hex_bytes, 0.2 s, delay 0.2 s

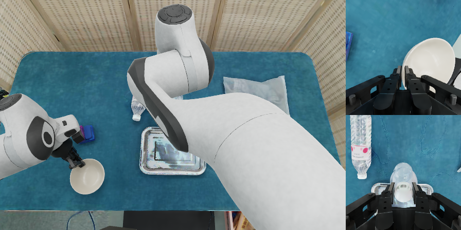R 5 653 342, 0 100 0, 100 0 0, 29. L -329 773 124, 19 94 -28, 54 -34 -77, 5. Camera 867, 0 93 36, 100 0 0

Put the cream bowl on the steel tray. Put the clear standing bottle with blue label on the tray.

71394F806800800800FF09838788267FA84E73EFFF
